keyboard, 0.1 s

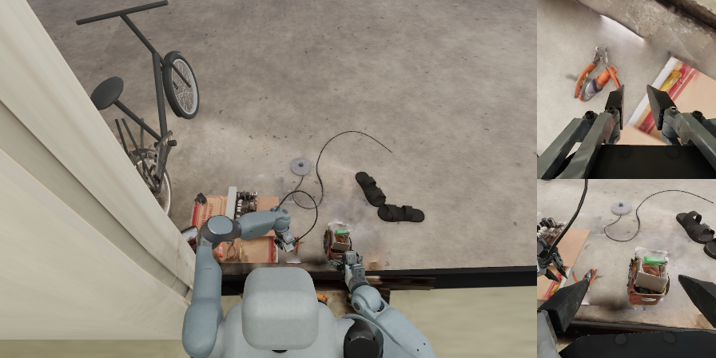R 294 1265 484, -9 57 82, 99 -1 11, 101. L 54 1473 589, 9 99 -5, -88 6 -46, 27. Camera 1548, -2 82 57, 100 2 0

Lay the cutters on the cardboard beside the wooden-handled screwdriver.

L> d3 r1 w6 q4
